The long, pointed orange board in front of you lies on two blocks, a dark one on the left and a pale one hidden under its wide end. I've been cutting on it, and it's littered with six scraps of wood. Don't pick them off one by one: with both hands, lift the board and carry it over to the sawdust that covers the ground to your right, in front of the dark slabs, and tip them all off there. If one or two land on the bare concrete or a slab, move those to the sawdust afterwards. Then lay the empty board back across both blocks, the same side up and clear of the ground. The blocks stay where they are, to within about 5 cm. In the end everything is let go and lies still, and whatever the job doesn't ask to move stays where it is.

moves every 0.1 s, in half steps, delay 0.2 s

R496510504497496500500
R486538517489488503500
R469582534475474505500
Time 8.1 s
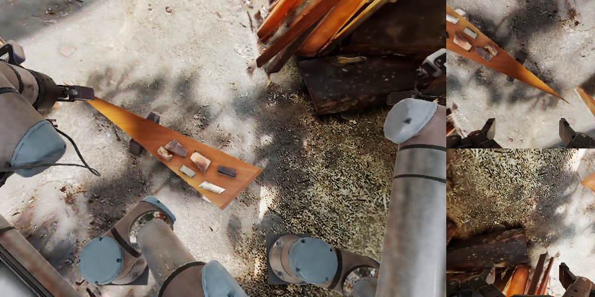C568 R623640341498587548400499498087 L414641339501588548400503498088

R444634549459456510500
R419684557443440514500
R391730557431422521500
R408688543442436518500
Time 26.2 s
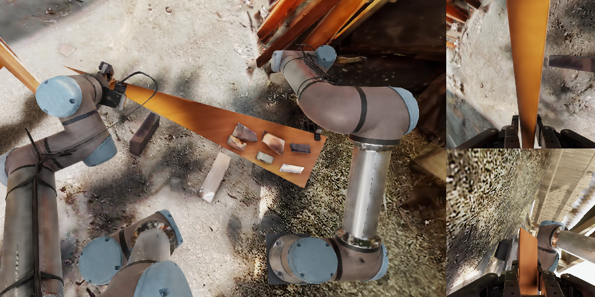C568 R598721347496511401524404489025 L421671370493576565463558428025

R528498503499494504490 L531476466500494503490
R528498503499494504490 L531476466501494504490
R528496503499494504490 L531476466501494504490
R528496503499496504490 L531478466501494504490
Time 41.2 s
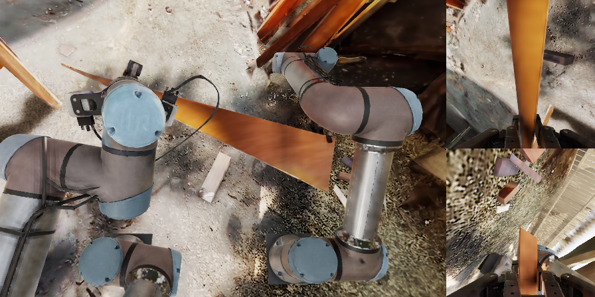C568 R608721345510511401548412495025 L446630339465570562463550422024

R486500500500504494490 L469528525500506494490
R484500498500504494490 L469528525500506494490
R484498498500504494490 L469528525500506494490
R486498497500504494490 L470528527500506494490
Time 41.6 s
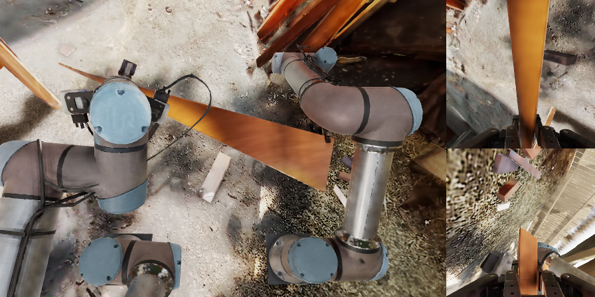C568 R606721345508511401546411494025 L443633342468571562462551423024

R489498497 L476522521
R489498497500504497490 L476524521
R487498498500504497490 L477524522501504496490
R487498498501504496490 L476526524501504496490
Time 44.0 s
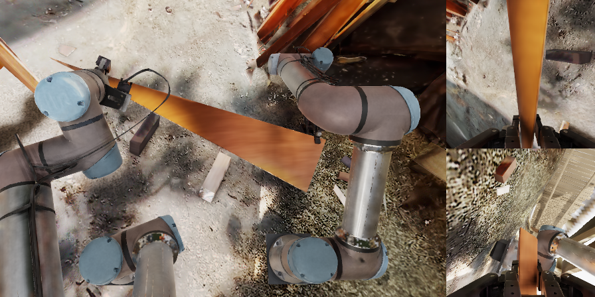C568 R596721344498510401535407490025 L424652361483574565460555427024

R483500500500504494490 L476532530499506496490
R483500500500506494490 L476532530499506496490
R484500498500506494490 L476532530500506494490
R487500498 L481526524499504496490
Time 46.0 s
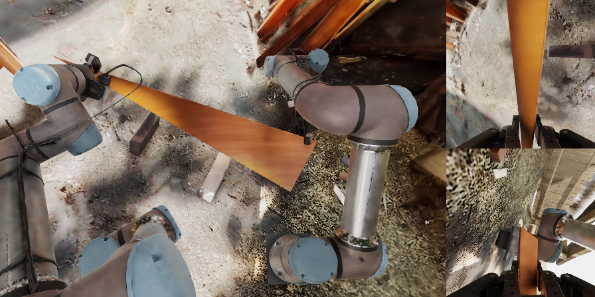C568 R586721342490509401524404489025 L411670377496576564458557430024

R477502497500504494490 L479530530500506494490
R482502498 L483524523499504496490
R480502497500504497490 L483524523499506496490
R480502494500504497490 L483524523499506496490
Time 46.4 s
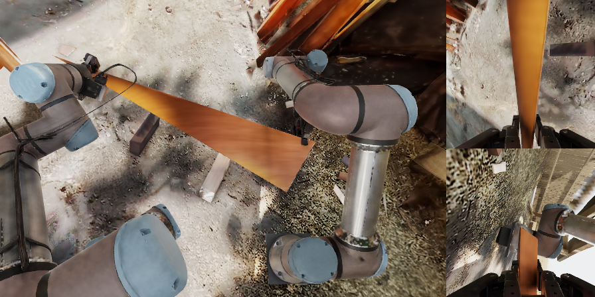C568 R584721342488509401522403489025 L408674380499577564458558430024

R477502494500504497490 L481528524500506494490
R476502493499506496490 L480530525500506494490
R475502491499506496490 L479532527500506494490
R473502493499506496490 L477532528500506494490
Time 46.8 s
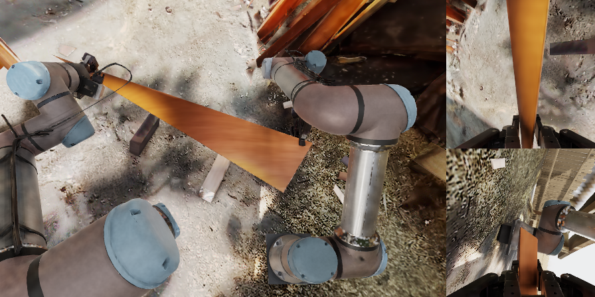C568 R581721341486509401520403489025 L406677383502577564458558431024

R473502493499506496490 L477532528500506494490
R473502493500506494490 L477532528500506494490
R479502493 L483526523500504497490
R477502491 L481526521500504497490
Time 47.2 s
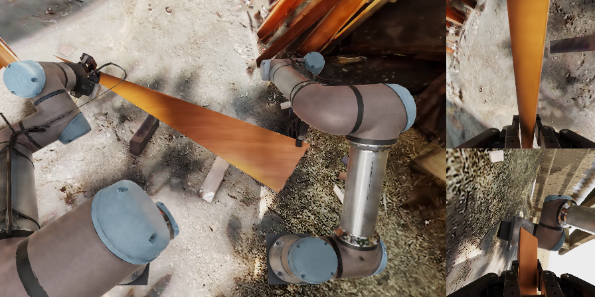C568 R578722340484508402518402489025 L403681386505577563458559431024

R477502491500504497490 L481526521500506497490
R473502490499504496490 L479528521499506496490
R470504490499504496490 L477530522499506496490
R469504488499506496490 L477532522500506494490
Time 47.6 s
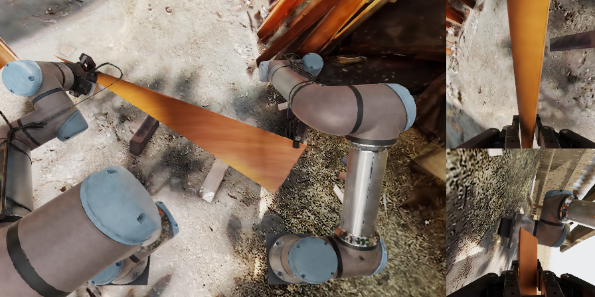C568 R576722339483508402516402489025 L400684388507578563457559432024

R469504488499506496490 L477534522500506494490
R469504488499506496490 L476534524500506494490
R469504488499506496490 L476534524500506494490
R475504491 L481526518499506496490
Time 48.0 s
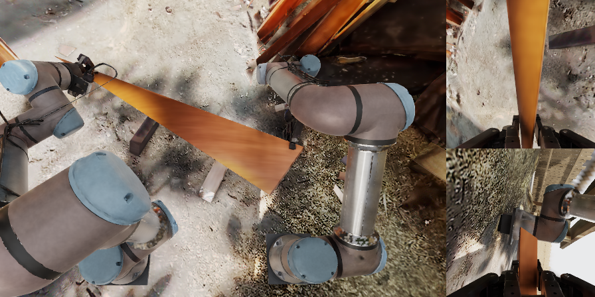C568 R572722338481508402514402489025 L397688391510578562457559432024

R473504490 L481526518499506496490
R472504488500504497490 L480528517499506496490
R469506486499504496490 L479530518499506496490
R468506484499506496490 L476534518499506496490
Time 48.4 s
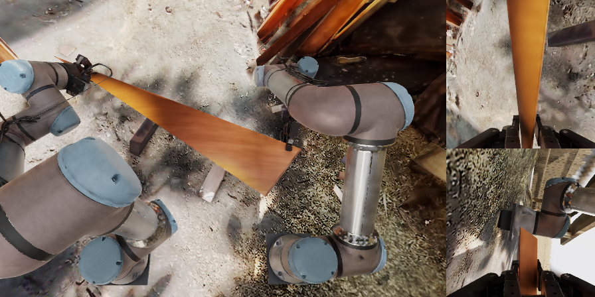C568 R569723336479507403513401490025 L395692393513578561456560433024

R465506484499506496490 L476534518499506496490
R465506484499506496490 L476536518499506496490
R465506484497506497490 L476536518499506496490
R465506484497506497490 L476536518499506496490
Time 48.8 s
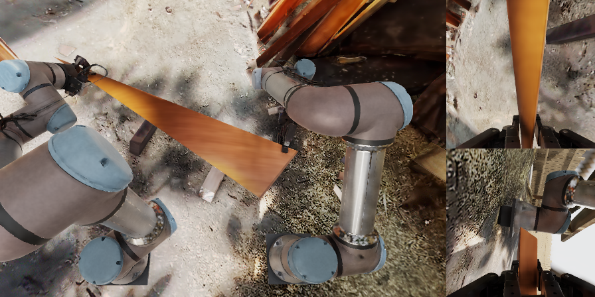C568 R565723334477507403511401490025 L391696396515578560456560433023

R470506487 L480528514499504496490
R470506487 L480528514499504496490
R470508487497504497490 L479530513497504497490
R468510487 L479532513497504497490
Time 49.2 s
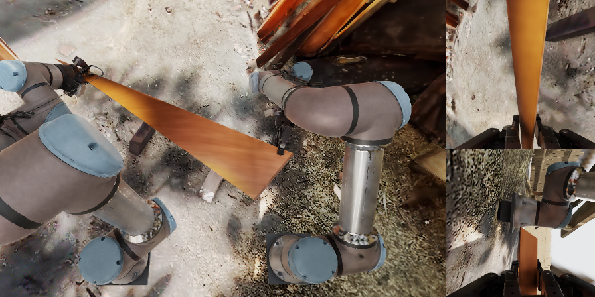C568 R561724333475506403509401492025 L388700398517579559455560433023

R466510486497504497490 L476536513497506497490
R465512484 L476538513496506496490
R463512483497504497490 L476538513496506496490
R463512483497504497490 L474538514497506494490
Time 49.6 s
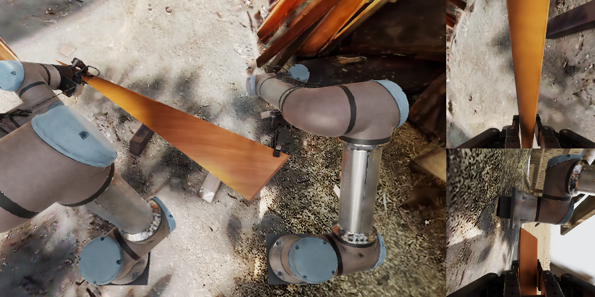C568 R557725331473505404508401493025 L386704399519579558455559433023

R463510483497504497490 L474538514497504494490
R470508487 L480530511
R472510488497504497490 L480530508497504497490
R473512490 L480532508
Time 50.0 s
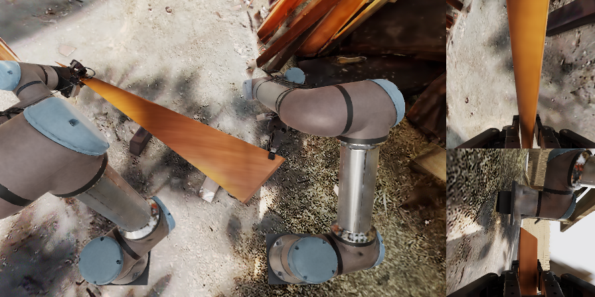C568 R553726329472504404506400494025 L382709401522580556455559433023

R472514491497502497490 L480534508497504497490
R470516490496502499490 L477538508
R469518491496502499490 L477540508496504499490
R469520488494504497490 L477542508494504497490
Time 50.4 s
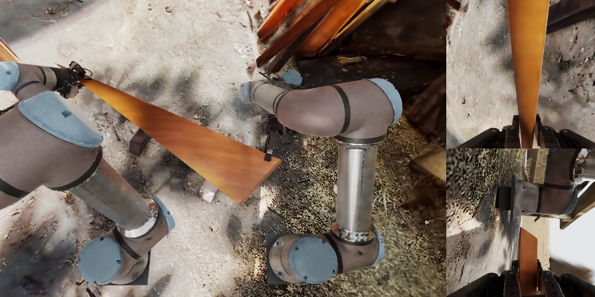C568 R550727328471503404505400495025 L380713402523581554454558433023

R469520488494504497490 L477542508494504497490
R469520488494504497490 L477542508494502497490
R475516491 L482534507
R476518493 L483534506
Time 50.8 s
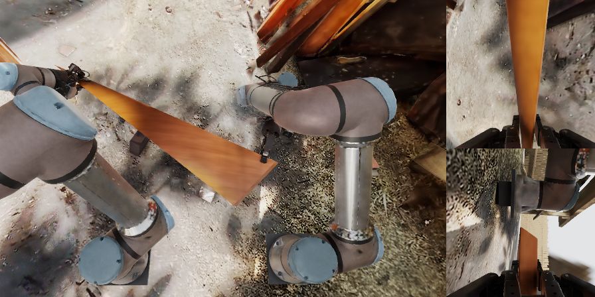C568 R546729326469501405504400497025 L377718403524582552454557432023

R477520494 L483536506496502499490
R479522496499502499490 L483538506
R477524497497502497490 L483542506496502499490
R477526497 L482544504493502499490
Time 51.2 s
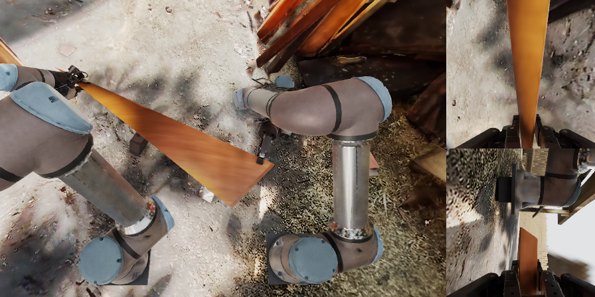C568 R543731326469500405504400498025 L375722403525582551454556432023

R477526497 L482546504493502499490
R477528497 L482546504493502499490
R476528496496500499490 L482546504493502499490
R480522497 L486536503
